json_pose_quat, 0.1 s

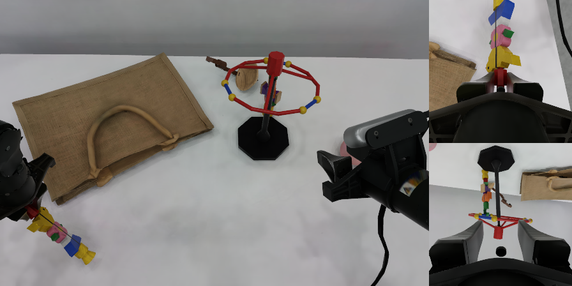R 279 -164 247, 74 37 -56, -42 91 5, 44. L 226 340 138, -1 22 -98, -90 43 11, 17. Camera 4 1 698, 54 4 -84, 3 -100 -2
{"right": {"position": [0.279, -0.164, 0.247], "rotation": [0.453, -0.179, 0.865, 0.120], "gripper": 0.044}, "left": {"position": [0.226, 0.340, 0.138], "rotation": [0.052, -0.524, 0.845, 0.095], "gripper": 0.017}}

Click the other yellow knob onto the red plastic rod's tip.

{"right": {"position": [0.280, -0.166, 0.247], "rotation": [0.457, -0.174, 0.864, 0.121], "gripper": 0.045}, "left": {"position": [0.259, 0.351, 0.156], "rotation": [0.133, -0.457, 0.873, 0.101], "gripper": 0.000}}
